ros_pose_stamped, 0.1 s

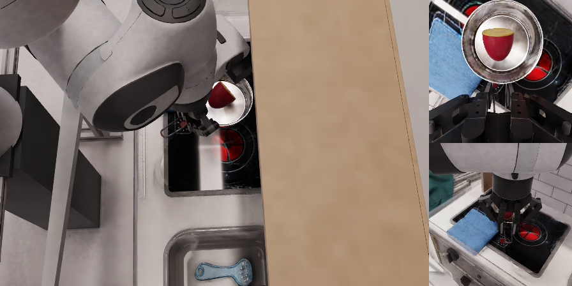R 334 3 55, 0 0 -100, 56 -83 0, 20. Camera 362 -293 803, 1 32 -95, 100 -4 0
pose: {position: {x: 0.3340, y: 0.0025, z: 0.0550}, orientation: {x: -0.955, y: -0.295, z: -0.002, w: 0.001}}
gripper: {position: 0.0202}

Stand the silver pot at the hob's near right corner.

pose: {position: {x: 0.3264, y: -0.0476, z: 0.0551}, orientation: {x: -0.907, y: -0.421, z: -0.001, w: 0.001}}
gripper: {position: 0.0003}
